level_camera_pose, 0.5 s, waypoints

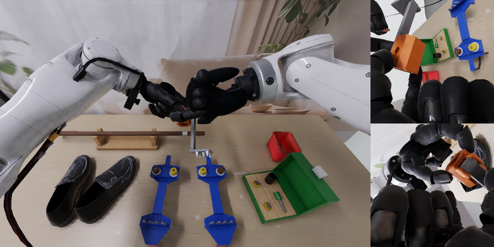R 5 258 291, -38 90 23, 93 36 12, 47, tips -25 -120 204, -3 -183 210, -4 -124 120, -5 -129 104, 21 -117 96. L -4 282 313, 74 -6 -67, 42 82 40, 32, tips -19 136 204, 3 171 194, -4 128 108, 4 136 94, 15 128 80. Camera 622, -1 72 70, 100 1 0
R501565323462590523593536512047t500500500i500500500m500500500r500500500l500500500 L499571328574494433542582540032t500500500i500500500m500500500r500500500l500500500

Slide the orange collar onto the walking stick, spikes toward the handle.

R499571324462589523592536512049t501500500i501501500 L499571328574494433542581540000
